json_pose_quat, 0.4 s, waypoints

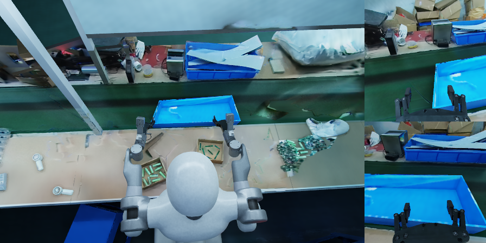R 561 -237 134, 95 11 -29, 12 -99 3, 70. L 568 224 148, 96 -14 -25, -15 -99 -1, 70. Camera -104 49 1332, 48 -3 -88, -6 -100 0
{"right": {"position": [0.561, -0.237, 0.134], "rotation": [0.024, -0.800, -0.056, -0.597], "gripper": 0.070}, "left": {"position": [0.568, 0.224, 0.148], "rotation": [0.042, 0.789, -0.062, 0.610], "gripper": 0.070}}

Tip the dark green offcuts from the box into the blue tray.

{"right": {"position": [0.557, -0.238, 0.131], "rotation": [0.043, -0.803, -0.113, -0.584], "gripper": 0.063}}
